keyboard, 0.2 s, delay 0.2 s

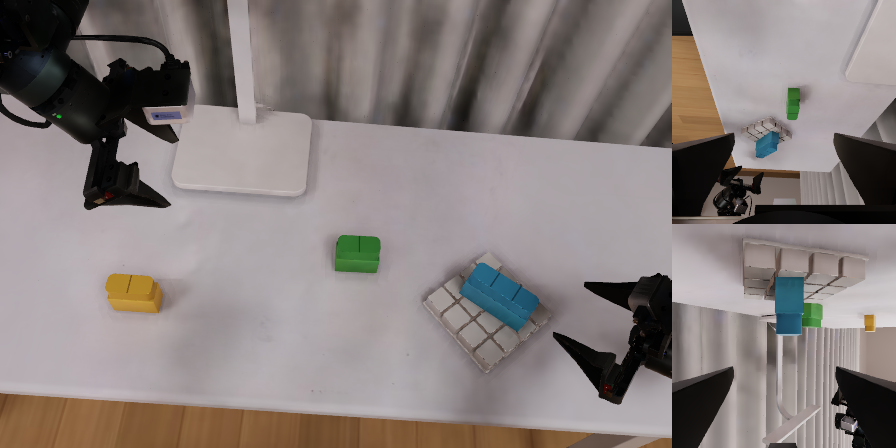R 341 661 290, -73 36 58, -62 1 -78, 83. L -150 519 382, 54 84 1, -4 2 100, 83. Camera 777, 5 85 52, 100 -6 0

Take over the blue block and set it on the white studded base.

R> f1 w1
